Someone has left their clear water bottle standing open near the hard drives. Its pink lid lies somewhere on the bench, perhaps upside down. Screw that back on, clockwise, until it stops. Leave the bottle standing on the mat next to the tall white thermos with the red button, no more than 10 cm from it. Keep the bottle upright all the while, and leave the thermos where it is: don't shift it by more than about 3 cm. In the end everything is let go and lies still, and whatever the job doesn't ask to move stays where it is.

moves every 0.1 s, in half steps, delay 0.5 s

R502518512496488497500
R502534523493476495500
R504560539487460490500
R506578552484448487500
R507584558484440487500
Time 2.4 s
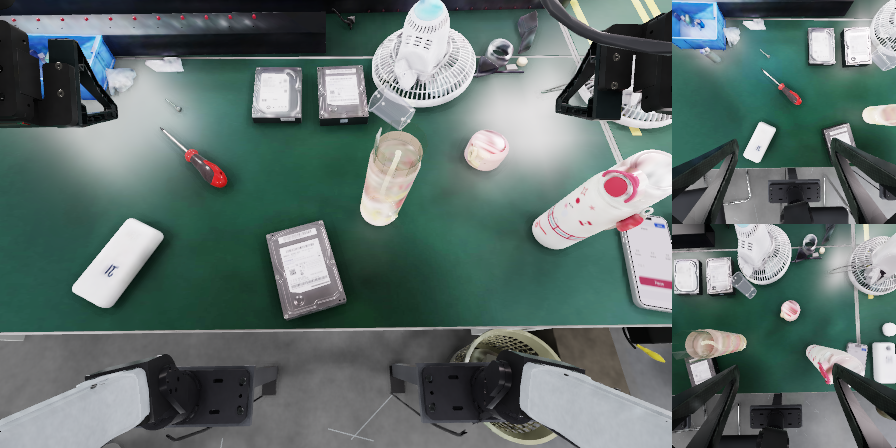C567 R568560311498589545600502501098 L432562308501590544600498501098

R507582560484436485500
R505580557486432486500
R503580555486432486500
R502580553486430488500
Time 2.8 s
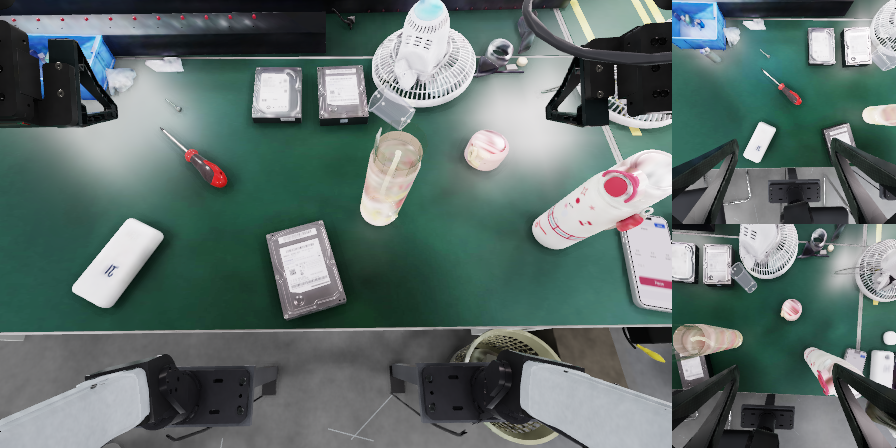C567 R569566314496592540599499513098 L432562309501590544600498501098

R502580553484430487500
R504576553486432488500
R505570557486430486500
R505570556486430484500
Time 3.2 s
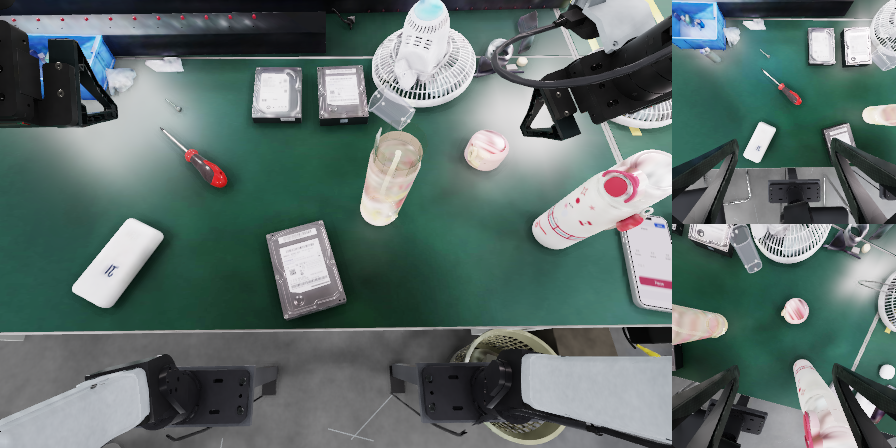C567 R570580324493596528591495541098 L432562309501590544600498501098

R506572554484430483500
R507576548482432483500
R507576546480432483500
R507562535482442485500
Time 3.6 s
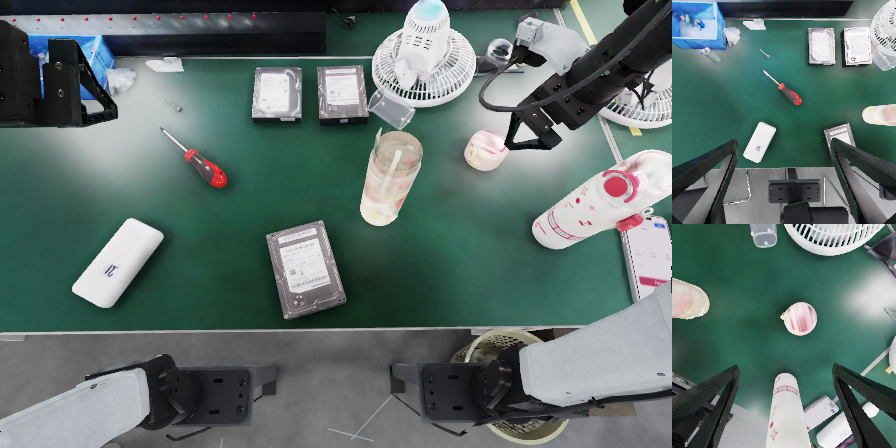C567 R572595332491598516574496568098 L432562309501590544600498501098

R504548523483452489500
R502524502487468494500
R499508492490480496500
R497502483490488498500
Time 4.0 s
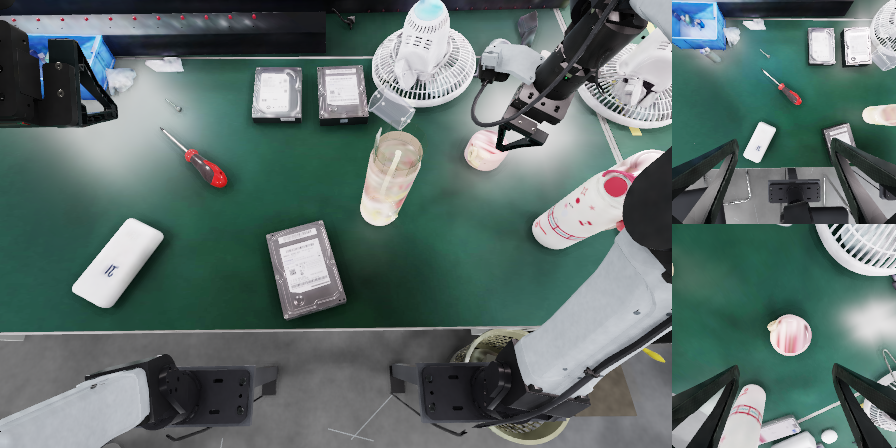C567 R573607342495600507548496588098 L432562309501590544600498501098

R495502483490492500500
R493502483490494500500
R493502483492496501500
R494502485492498501500
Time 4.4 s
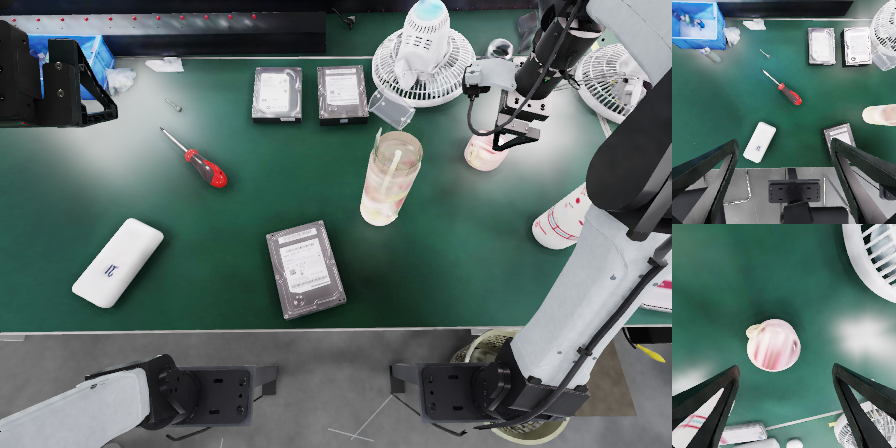C567 R574615348500600503528497596098 L432562309501590544600498501098

R496502487494498501500
R497502491
R499502496
hold
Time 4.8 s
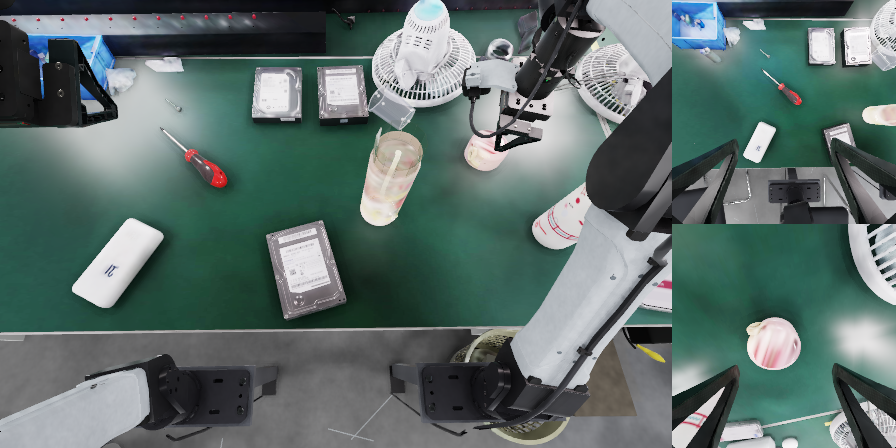C567 R575615348500600502525498597098 L432562309501590544600498501098

hold
hold
hold
hold
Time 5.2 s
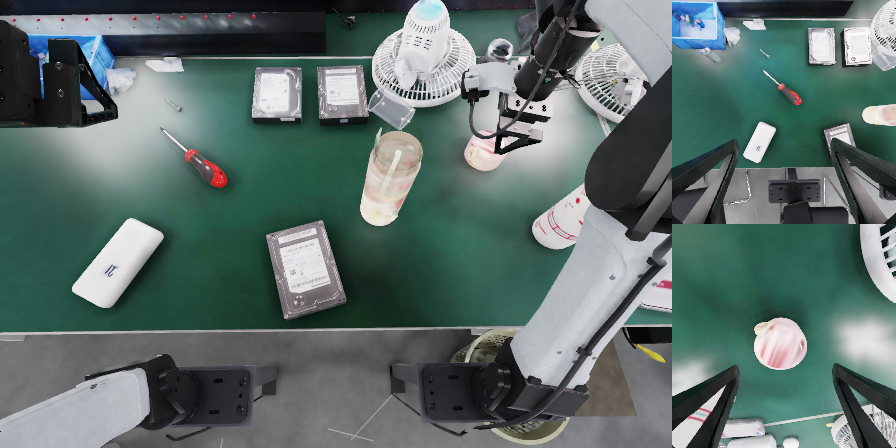C567 R574615346500600499524501597098 L432562309501590544600498501098

hold
R502524512506502499500
R502548525512502498500
R499572516508502499500
R497580504504502499500
R498568500502502500500
R498560498500502500500
R500544498
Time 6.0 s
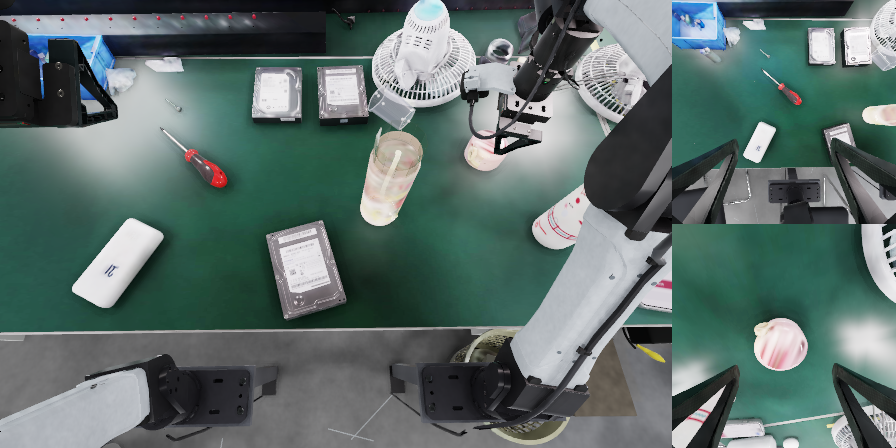C567 R574616347500600500524500597098 L432562309501590544600498501098

R501534496500502500500
R498522498
R500514500
R500512498
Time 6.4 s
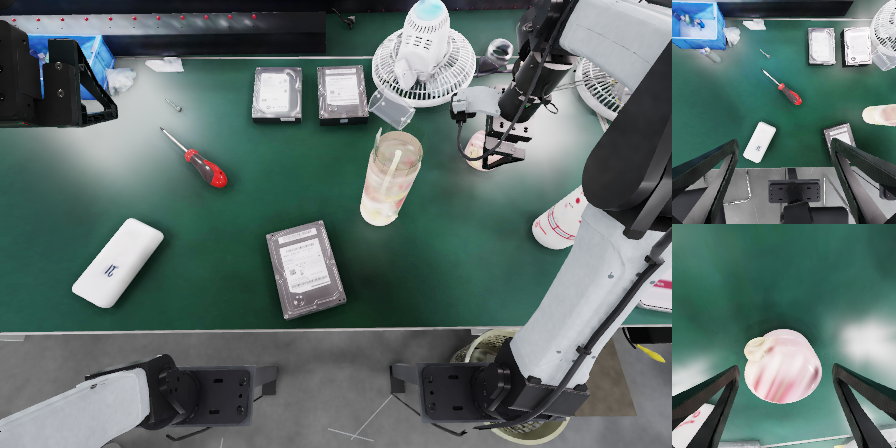C567 R573627346500600499524501597098 L432562309501590544600498501098

R501510496
R499512496
R499510496
R501508496
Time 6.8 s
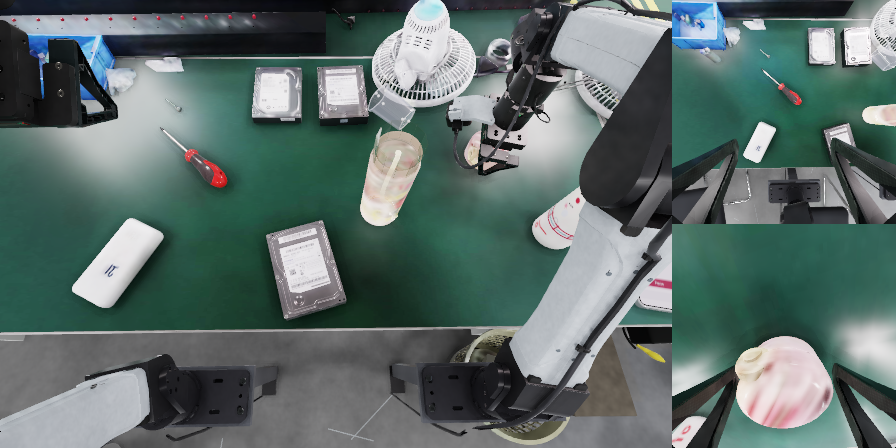C567 R573631345500600499524501597098 L432562309501590544600498501098

R500504498
hold
hold
hold
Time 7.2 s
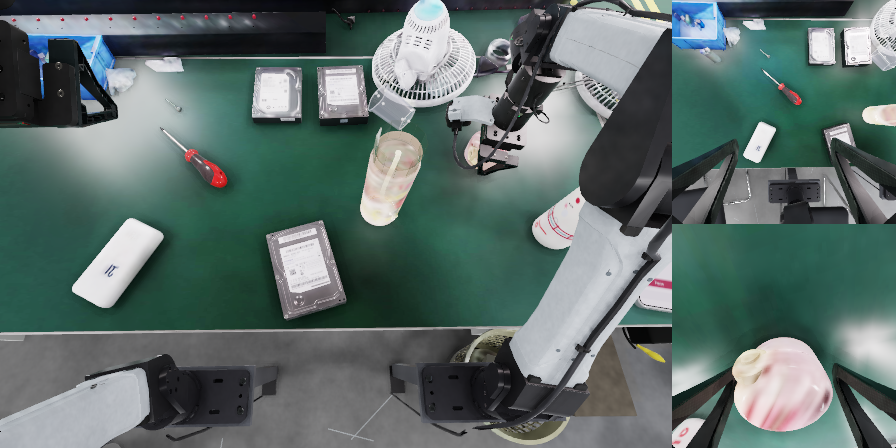C567 R573632345500600499524501597098 L432562309501590544600498501098

hold
R500500498500500500460
R500500498500500500460
R500500500500500500460
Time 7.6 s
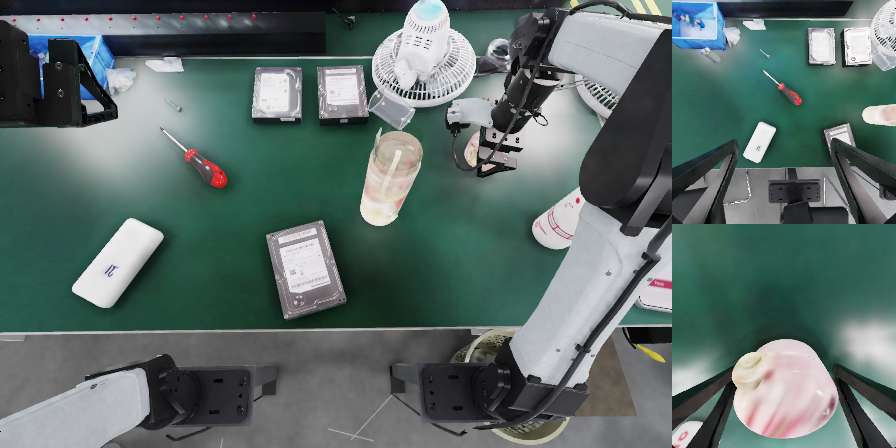C567 R573632345500600499524501597098 L432562309501590544600498501098

R500498500500500500460
R500498500500500500460
R500498500500500500460
R500476500 L520514503507510495500
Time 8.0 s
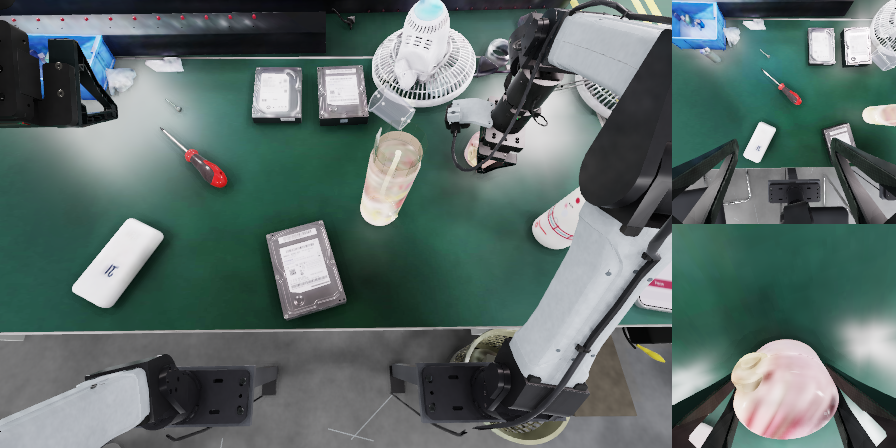C567 R573633345500600499524501597076 L432562309501590544600498501098

R498452498 L542528505514520490500
R488422488504500503490 L572546507523536481500
R477398482510500504490 L593546515534548477500
R465384466515498504490 L604544522541554474500
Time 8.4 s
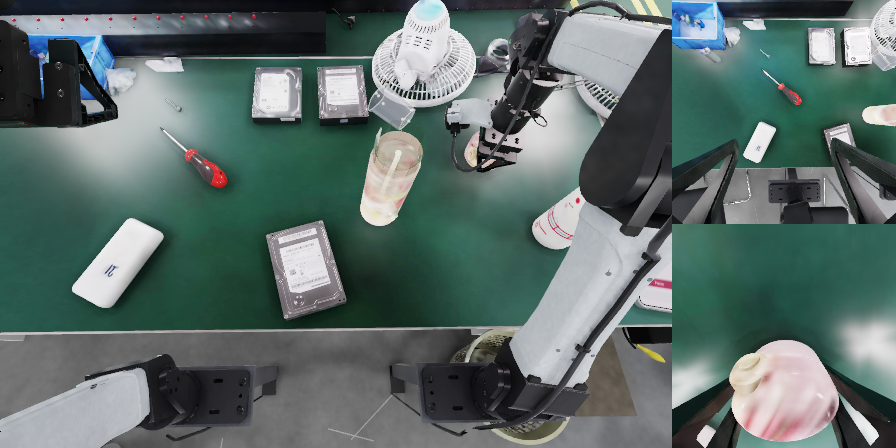C567 R573633345500600499524501597072 L432562309501590544600498501098

R459378453519498507490 L608540531545556473500
R453390438517496511490 L610538536549558471500
R454402432512498512490 L612536536549558469500
R446412433508498511490 L612532534551558470500
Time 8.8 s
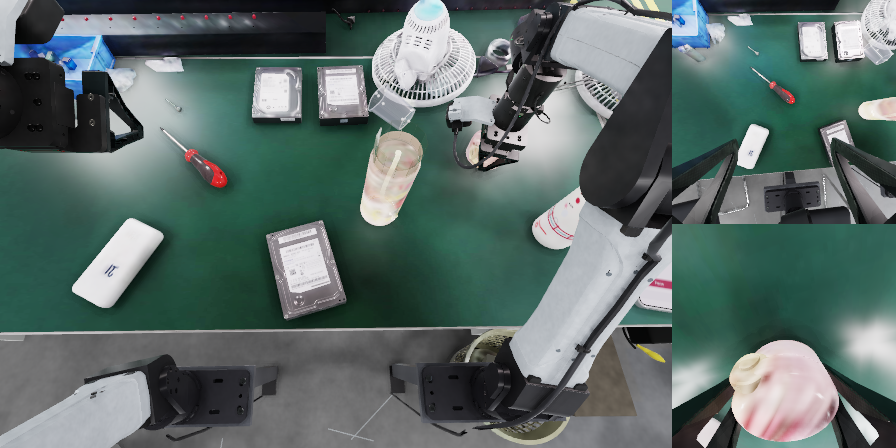C567 R573630344500600497525503597072 L438570307510588546599493493098

R437414435507498509490 L612526534554558468500
R429414438505500509490 L612522532554558468500
R425414438505502507490 L613520530556560468500
R425416436503504507490 L613518528556560466500
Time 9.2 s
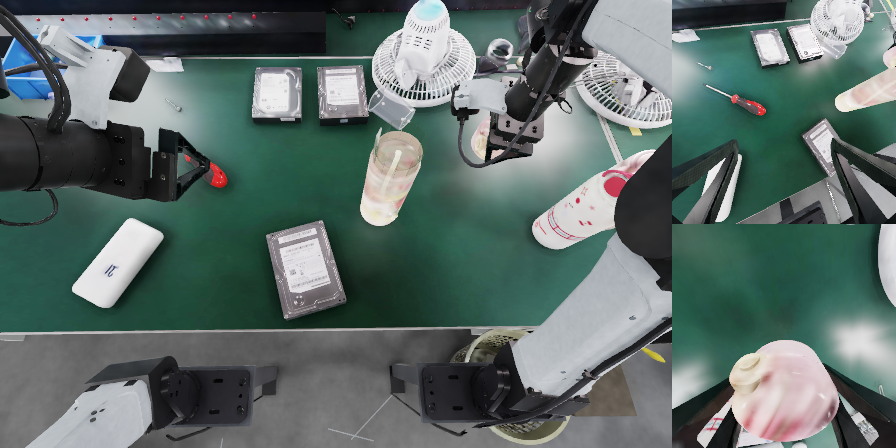C567 R568613337498600506523495597072 L453582308533578553593482467098

R425416436503504507490 L611522526556560466500
R426414440503506507490 L610520523556558466500
R428408444507506505490 L610514523558558465500
R430404446509508506490 L610510521561558463500
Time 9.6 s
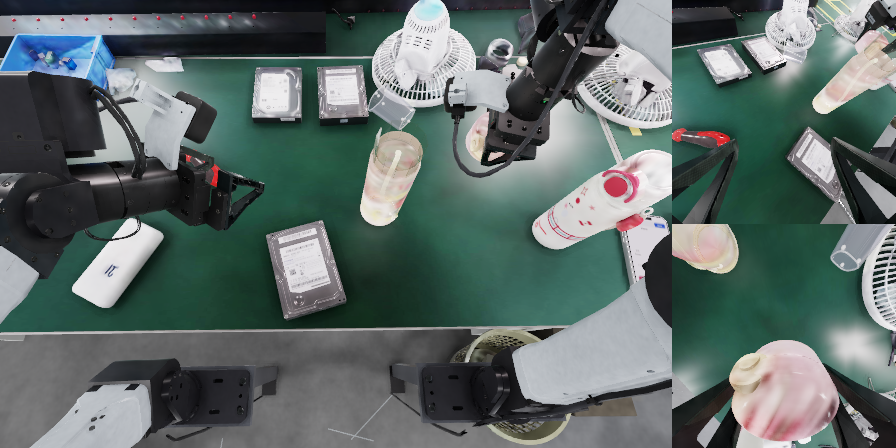C567 R558601329496599510521492597072 L468594310558562552578477442098

R432404445510508504490 L609508517561558463500
R447418453508510503490 L589494512556548466500
R462434460506510501490 L570480507551540470500
R486456473504510501490 L541458507544526477500
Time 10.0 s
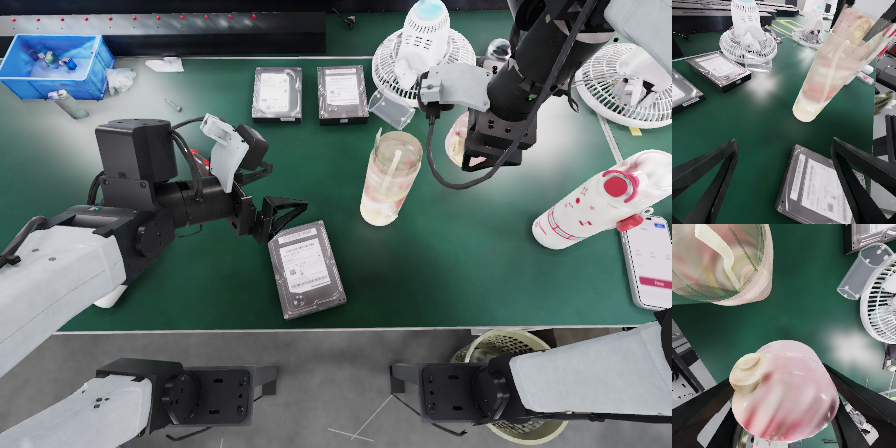C567 R545591320494599509520492598072 L484606312579545542556478420098

R499468484504508501490 L525454506533518483500
R505476493506506501490 L514460500522512489500
R505476497508504501490 L511476498511510494500
R502476498508502503490 L509486495507508495500
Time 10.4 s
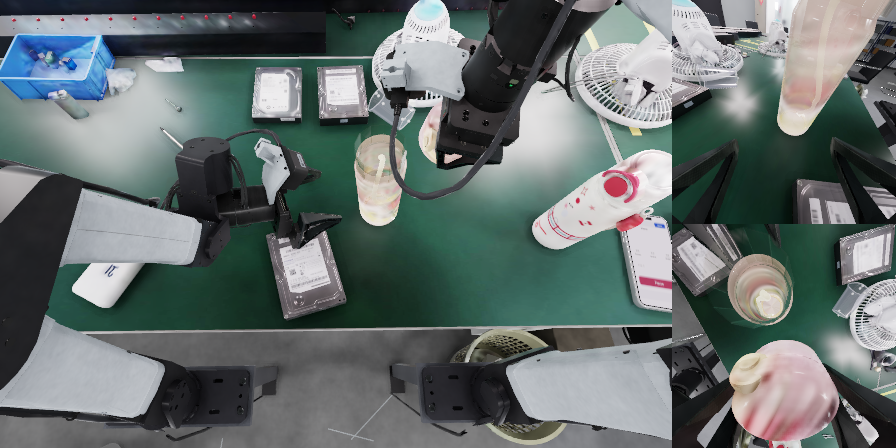C567 R533580314493599512520489597072 L499617314592527527532485406098

R502476498510500504490 L507490495505506497500
R502478500508500503490 L505494497502506498500
R502482500506500503490 L502498498
R500490502
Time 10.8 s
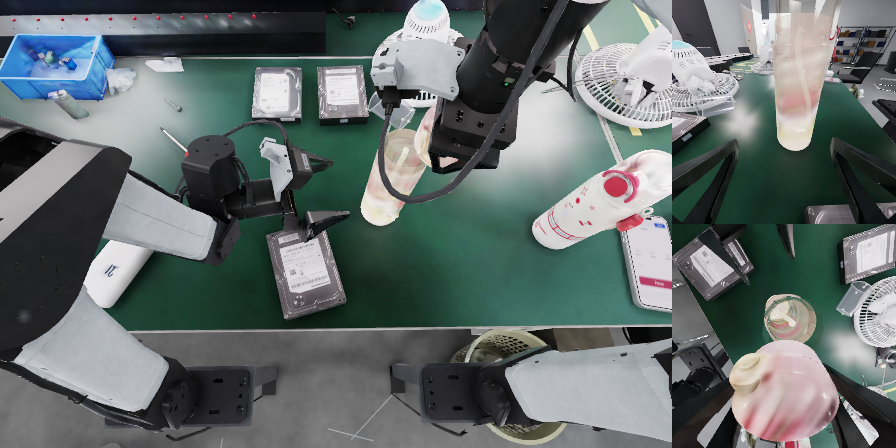C567 R532578311494599511523491597072 L502613316596517524525497403098

L500506498
L498508498
L498506498
L500506498
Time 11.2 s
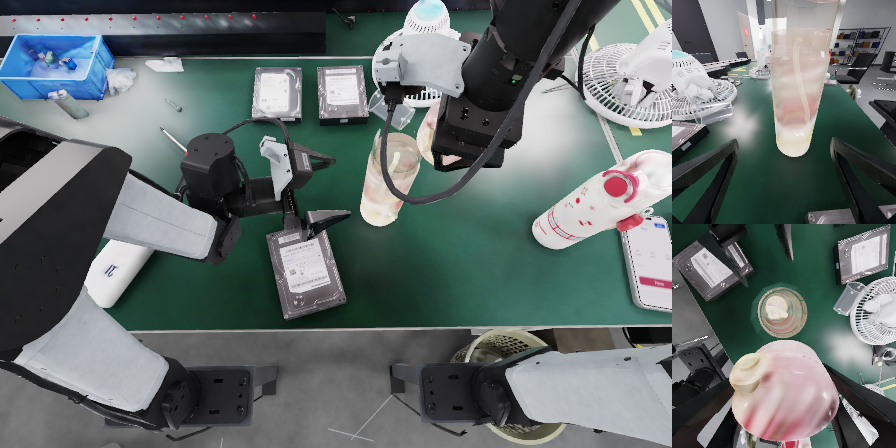C567 R532576311493599514523488597072 L503611315597515522522500402098

L500504500
hold
hold
hold
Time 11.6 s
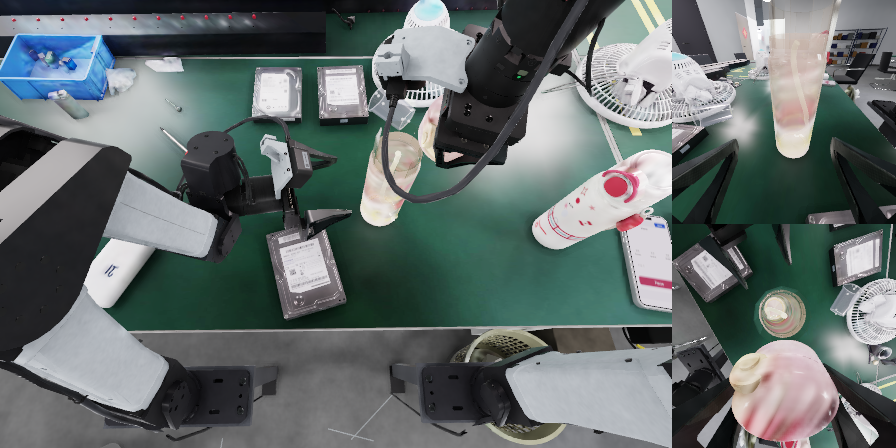C567 R532575311493599515523487596072 L503611315597514521521499402098

hold
hold
L530502505504502499500
L558506507507506495500
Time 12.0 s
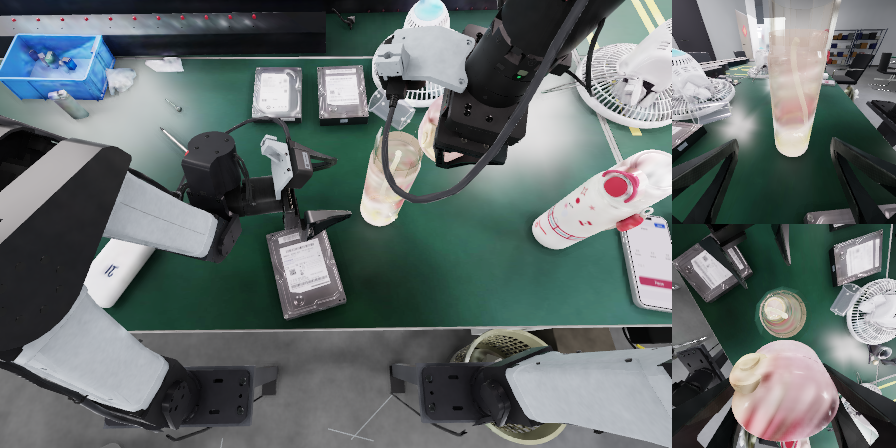C567 R532575311493599515523487596072 L503611315597515521521498402098

L580514509507508495500
L583514515507506495500
L570514515507504495500
L562516516507502495500
L541528512501498496500
L525534510498496498500
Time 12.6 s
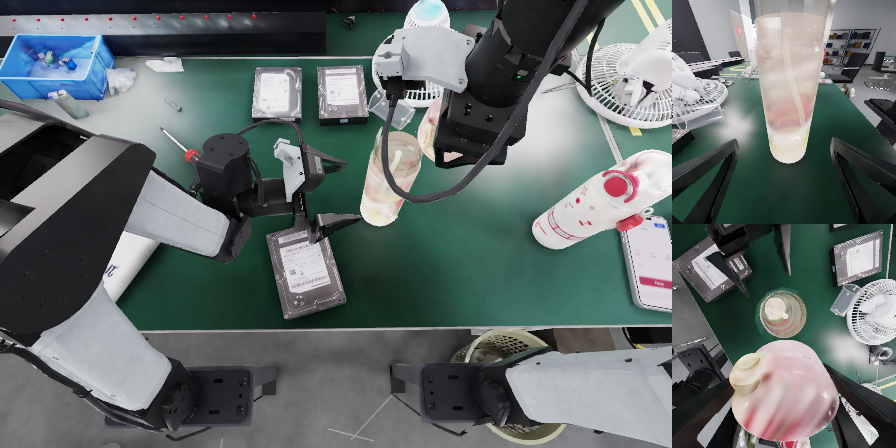C567 R532575311492599515523488596072 L509614314598515516516499401098

L508520511
L502502514500494498500
L500488514503494496500
L500486512505496497500
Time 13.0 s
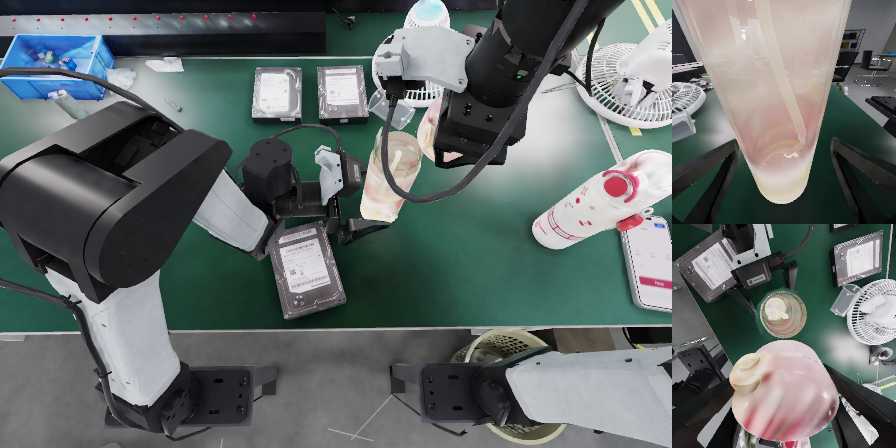C567 R532575311492599514523488596072 L522619314599514509509500400098

L500488512503496496500
L500488510503496496500
L498490510
L499494508
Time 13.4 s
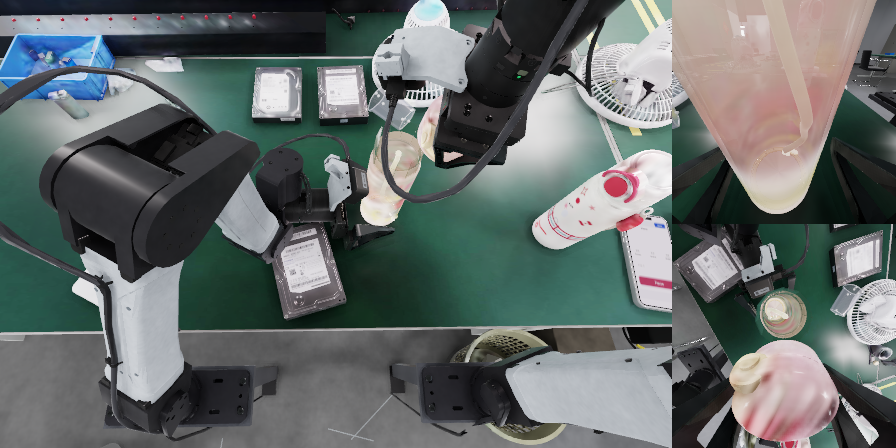C567 R532575311492599514523488596072 L524624314598515509509498400098

L499498504
hold
hold
L498502500500500502460
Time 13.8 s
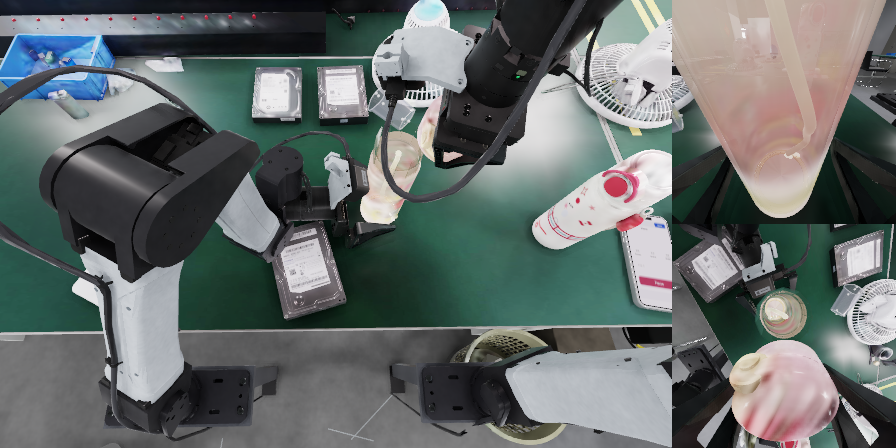C567 R532575311492599514523488596072 L524623314599514510510499400098

L498502500500500502460
L500502500500500502460
L500502498500500502460
L500502498500500502460
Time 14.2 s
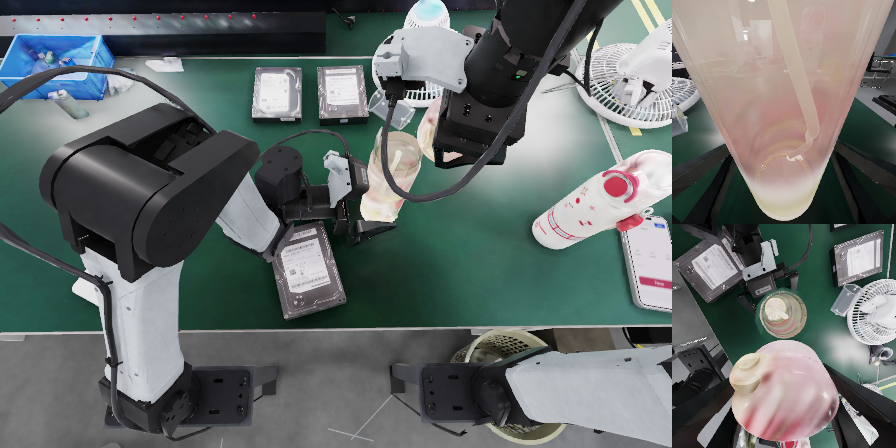C567 R532575311492599514523488596072 L524622315599513511511499401098

L498502500500500502460
hold
hold
hold
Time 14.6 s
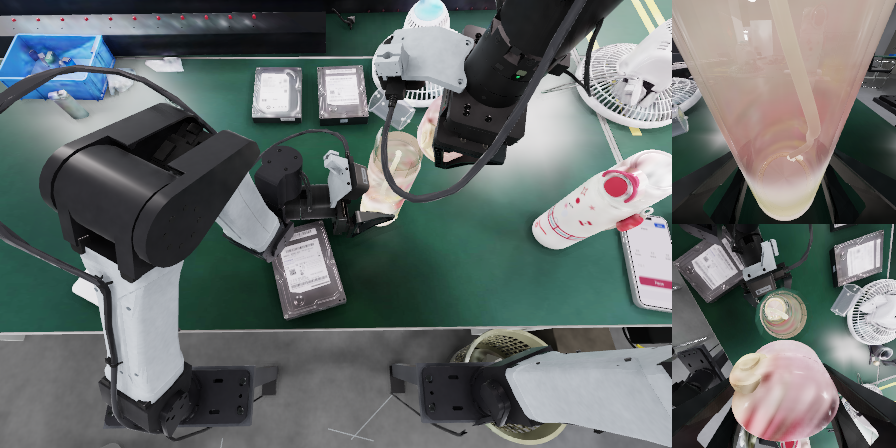C567 R532575311492599514523488596072 L524622315599513511511499401067

hold
hold
hold
hold
hold
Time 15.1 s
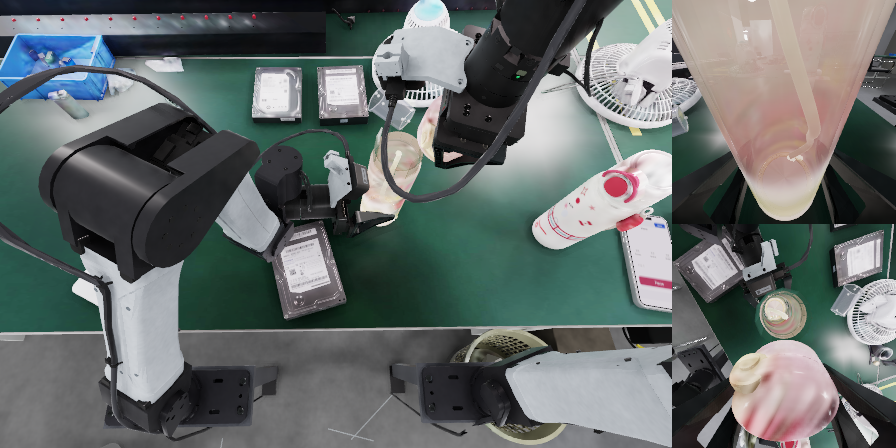C567 R532575311492599514523488596072 L524622315599513511511500401067

hold
hold
hold
R472508500
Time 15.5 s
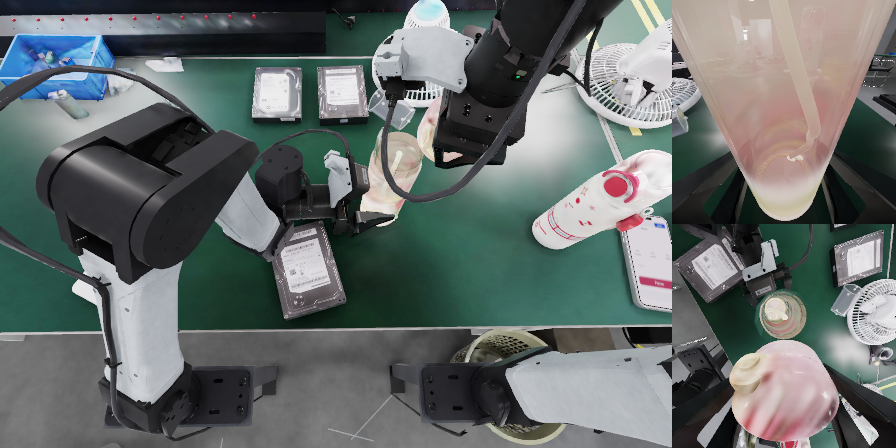C567 R532575311492599514523488596072 L524622315599513511511500401067

R443516499498500498490
R425522500
R443526513
R471522532504510499490
R488516539502510498490
R492514537499508496490
R490518527489506494490
R492522513479504493490
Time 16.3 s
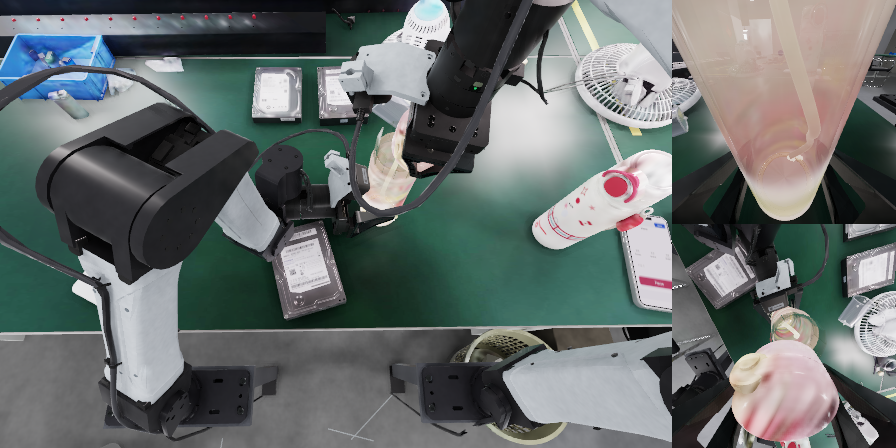C567 R523578309493599510519492598072 L524622315599514511511500401067

R496520501481504493490
R498518498485504496490
R496506499494504501490
R496506501
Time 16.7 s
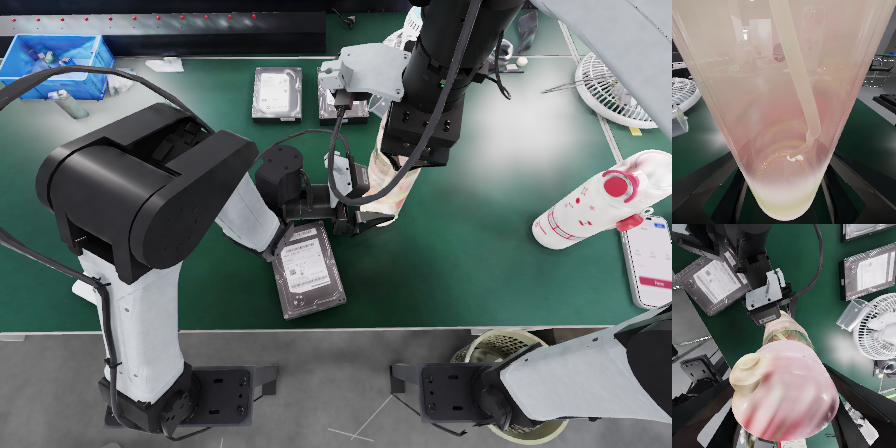C567 R521581314495599510521492597072 L524622315599514511511500401067

R496508501
R496512499502502502490
R496514499
R498514500
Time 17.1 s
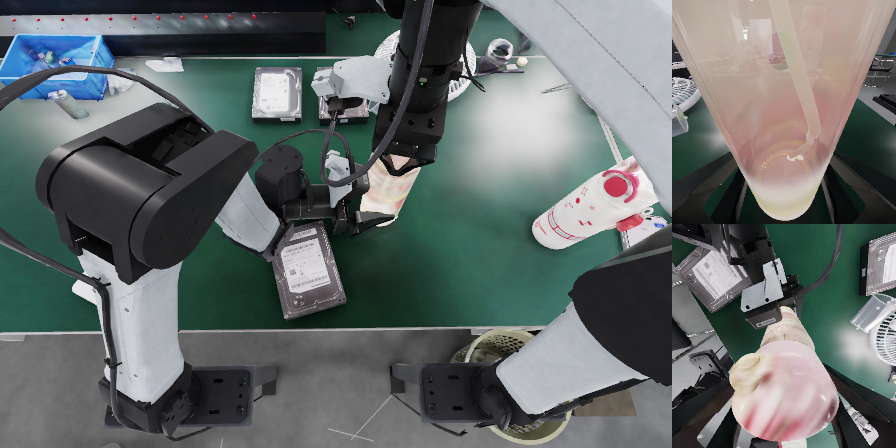C567 R521586314501600499521501598072 L524622315599514511511500401067

R500510500
hold
hold
hold
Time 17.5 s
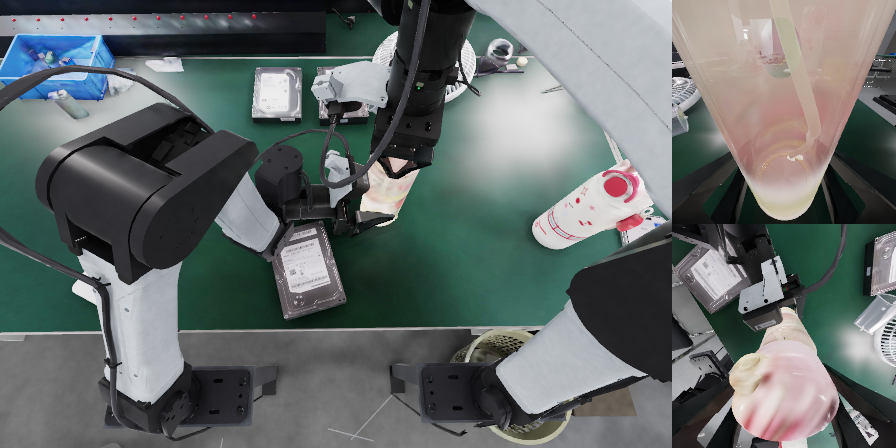C567 R520589315501600497522503598072 L524622315598514511511499401067

hold
hold
hold
hold
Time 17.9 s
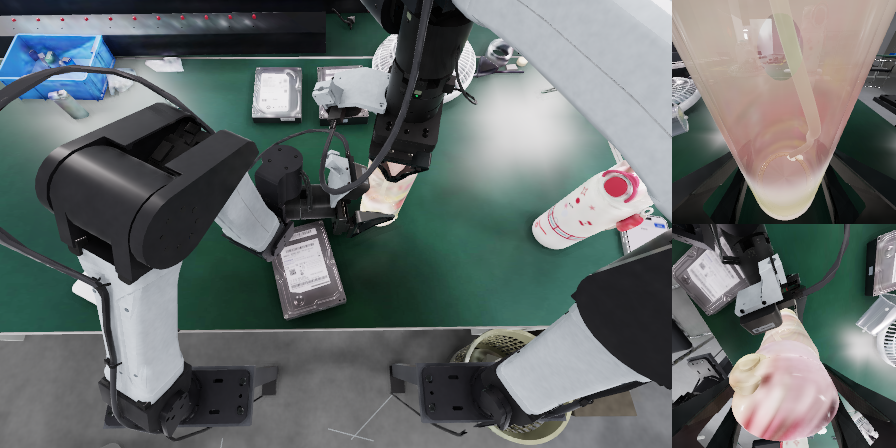C567 R520590315500600498523502597072 L524622315598514511511499401067

hold
R500504502500540498490
R500504502500578498490
R500504502500610498490
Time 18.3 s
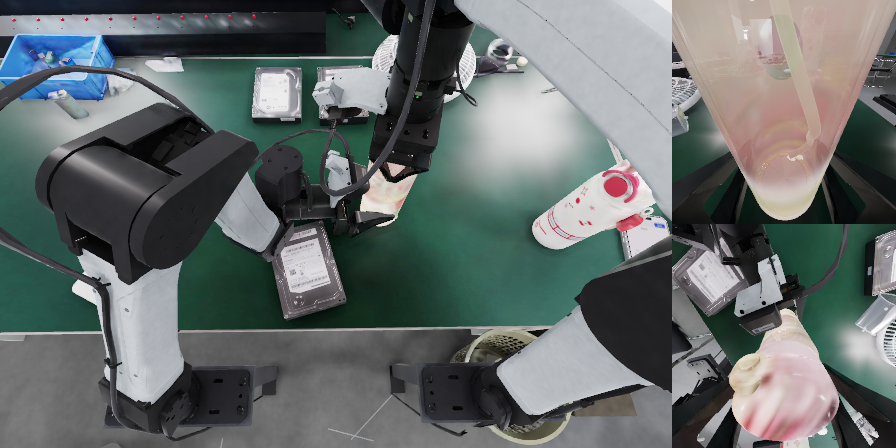C567 R520590314499600499523501597072 L524622315598514511511500401067

R500502502500628498490
R500502500500638498490
R500504500498642498490
R498504500498644498490
R498506500498646500490
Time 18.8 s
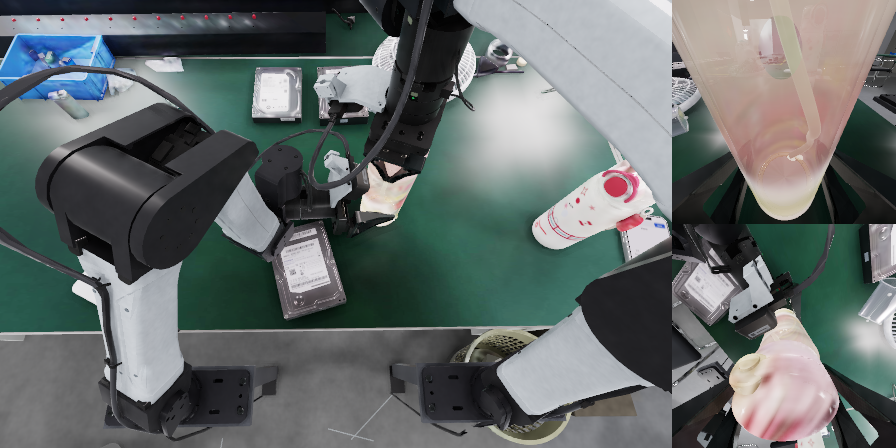C567 R520591315500600499541501591072 L524622315598514511511500401067

R498506500498646500490
R498508500498646500490
R498508500498632500490
R498508500498616500490
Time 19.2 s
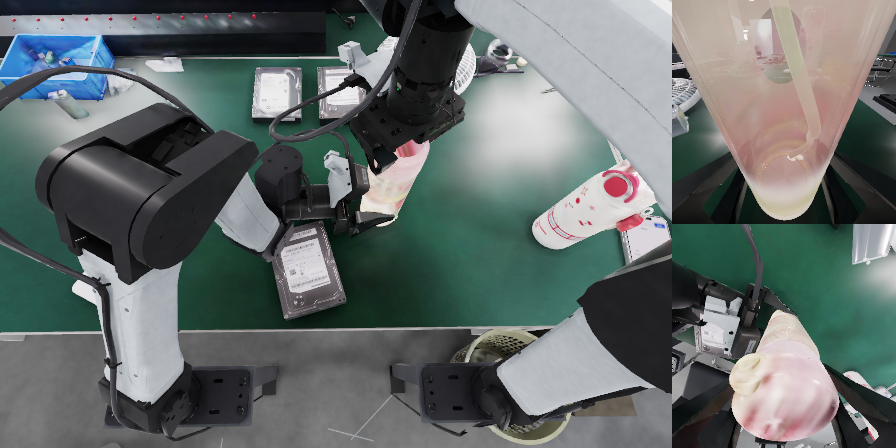C567 R520591315499600499587501549072 L524622315598513511511500401067

R498508500498582498490
R498508502498556498490
R498508502498534498490
R498508502498526498490
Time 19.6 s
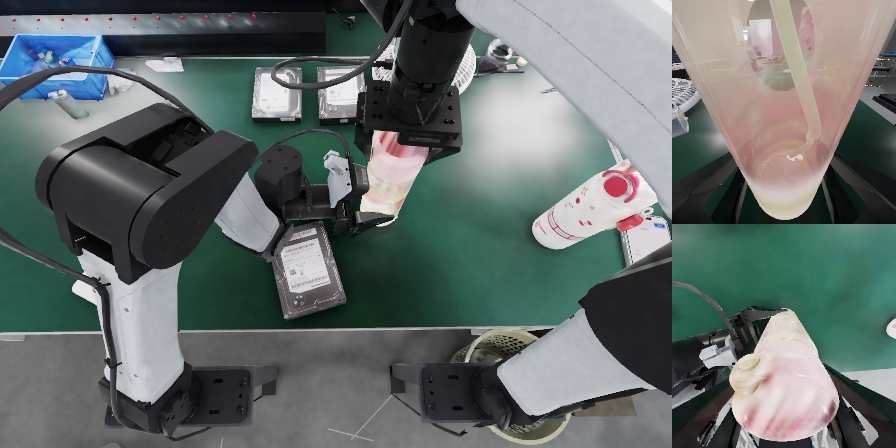C567 R521591315498600500599502485072 L524622315599513511511500401067

R500508502496526497490
R500508502496526499490
R500508502498526500490
R500508502498526500490
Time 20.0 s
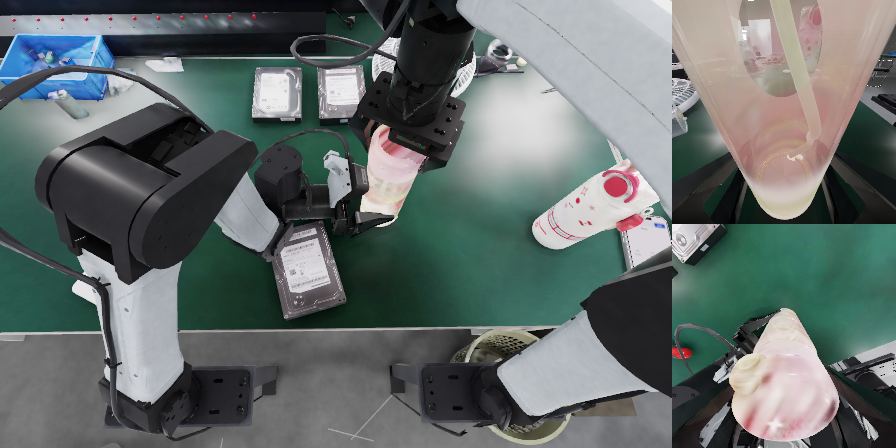C567 R521591315498600500589502455072 L524622315599513510510500400067

R500508502498526500490
R500508502496526499490
R500508502496524499490
R500508502496524499490
R498508502498524500490
R498508502498524500490 L500502502498498500533
R500508502498524500490 L500502502498498500533
R500508502496522499490 L502500502500498500527
R500508502496508499490 L504488501507502495500
R498508502 L506482501509504493500
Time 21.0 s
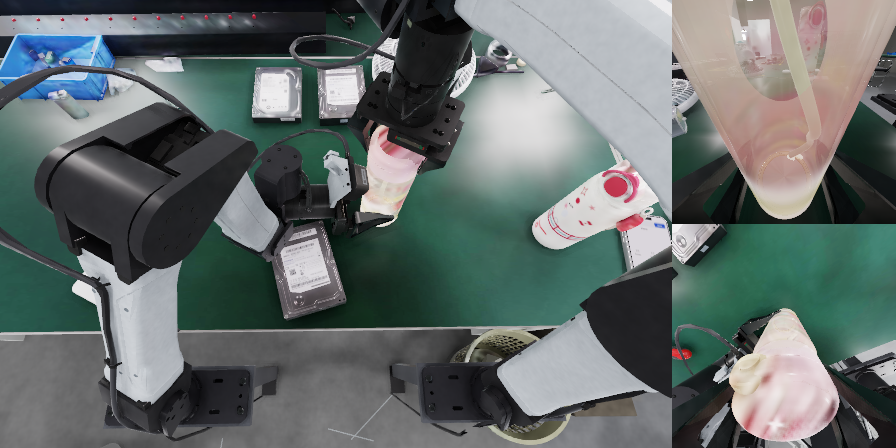C567 R521591315499600501589501454072 L524622315599513510510500400067

R497508504 L506482499509506493500
R499476504502498500490 L482464497509502493500
R500446502506496503490 L460448494509498495500
R528438500510500504490 L431434487507494497500
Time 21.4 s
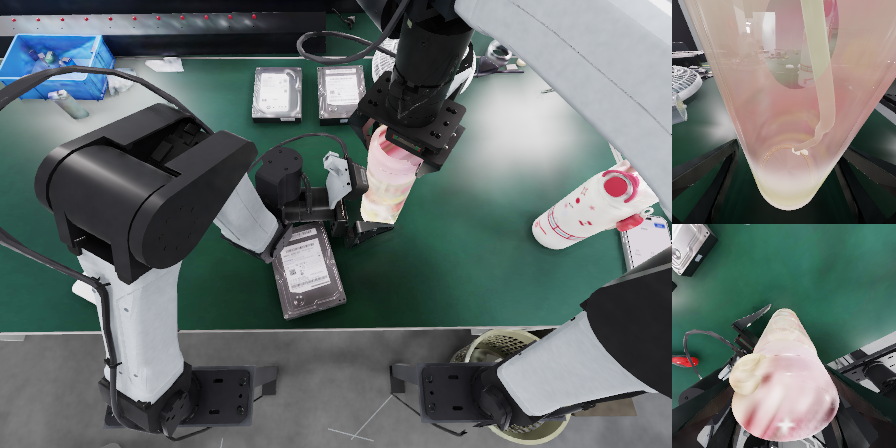C567 R521591314499600500583501445072 L523624315598517512513495401098

R558432493514502504490 L406416491509490495500
R594438482512510502490 L410428492507490497500
R614438473512516502490 L421452488504494499500
R622446469510524500490 L456478483
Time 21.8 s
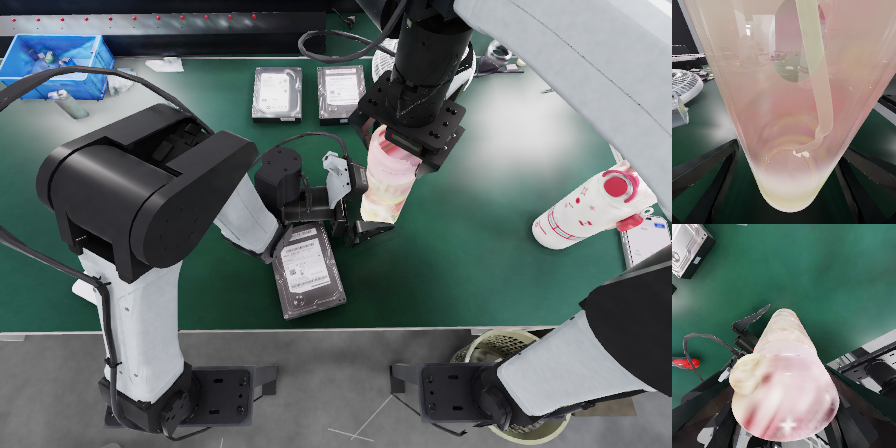C567 R521590315499600500582500443072 L522624315598516512513496401098

R625456467508528499490 L478492484
R626464469506532499490 L494494487
R626466469508534499490 L498492489
R622466469509534497490 L497492491
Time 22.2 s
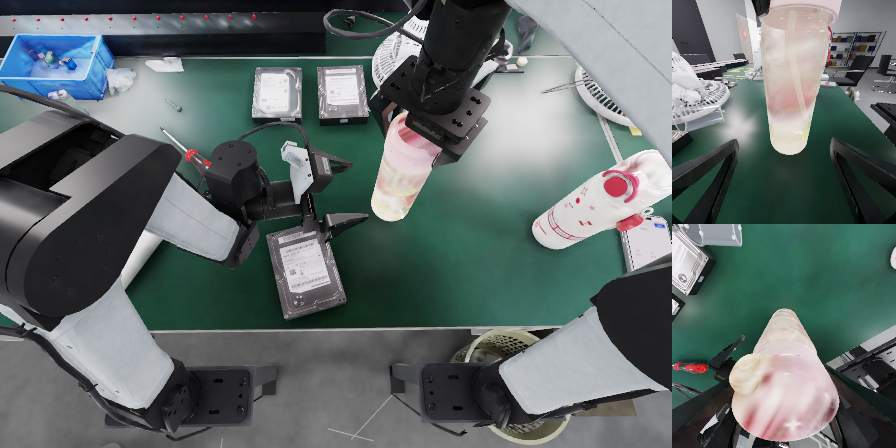C567 R529587316497600501577503436072 L509613315597513521522498402098

R620464468509534497490 L497490491
R602474472505518497490 L497490493
R585486473501502496490 L497492495
R552496478496490497490 L498496500
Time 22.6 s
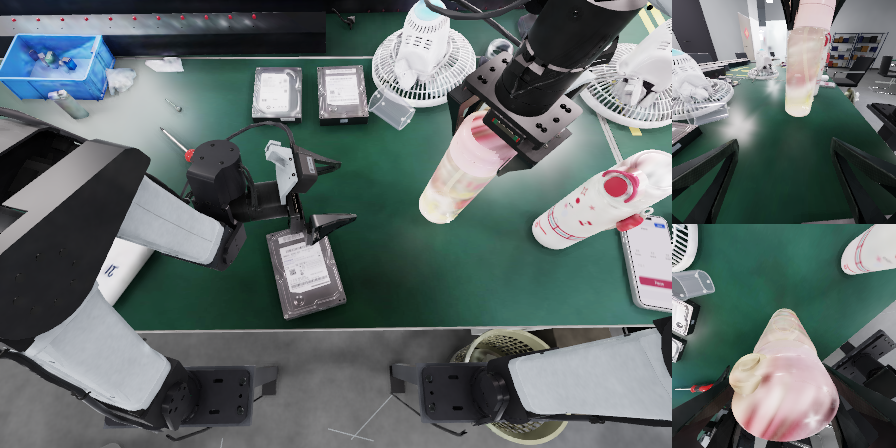C567 R550584313498600502560503420072 L505612314597513522522497403098

R531502483494484499490
R514498488496484497490
R508492489498486498490
R507484491503488496490
